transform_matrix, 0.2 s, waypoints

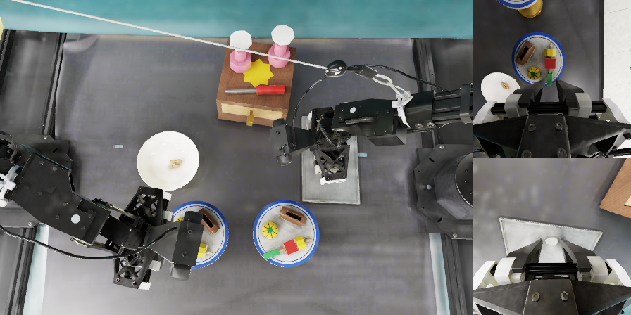R 69 -171 16, 0 0 -100, 99 14 0, 36. L -133 130 118, -4 -27 -96, -99 16 0, 23. Camera -173 1 787, 29 1 -96, 3 -100 -1
right matrix: -0.144 0.990 0.000 0.069 0.990 0.144 -0.001 -0.171 -0.001 0.000 -1.000 0.016; gripper: 0.036
left matrix: -0.152 -0.987 -0.044 -0.133 -0.951 0.158 -0.267 0.130 0.271 0.002 -0.963 0.118; gripper: 0.023

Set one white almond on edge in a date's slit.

right matrix: -0.141 0.990 0.000 0.069 0.990 0.141 -0.001 -0.172 -0.001 0.000 -1.000 0.016; gripper: 0.019
left matrix: -0.151 -0.987 -0.044 -0.132 -0.951 0.158 -0.265 0.130 0.269 0.001 -0.963 0.118; gripper: 0.024
